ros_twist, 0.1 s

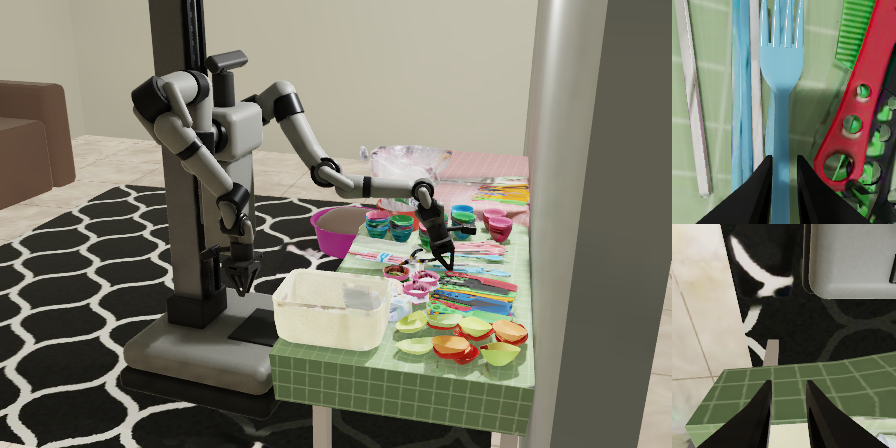R 168 -282 79, 0 -1 -100, 1 100 -1, 21. L 600 187 16, 38 -3 -92, 21 -97 12, 15. Camera 910 -1657 821, -32 88 -34, 94 34 0

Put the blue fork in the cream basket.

right_twist: {linear: {x: 0.000, y: 0.000, z: 0.000}, angular: {x: 0.00, y: 0.00, z: 0.00}}
right_gripper: {position: 0.021}
left_twist: {linear: {x: -0.013, y: -0.002, z: -0.019}, angular: {x: 0.19, y: 0.09, z: -0.06}}
left_gripper: {position: 0.015}
